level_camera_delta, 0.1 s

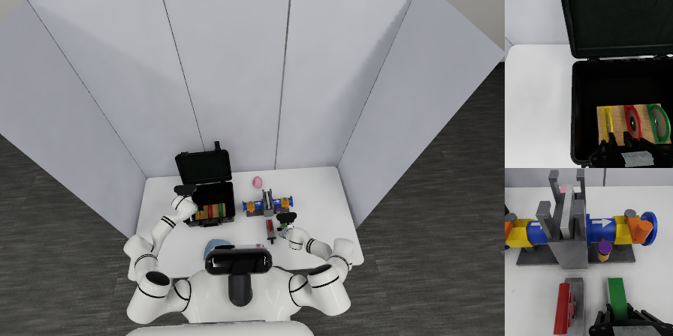R 147 1353 522, -6 86 50, 99 0 11, 25. L -307 1227 569, -5 93 37, 99 0 14, 19. Camera 1376, -1 83 56, 100 2 0

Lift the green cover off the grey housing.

R500500500500500500517 L500500500500500500501
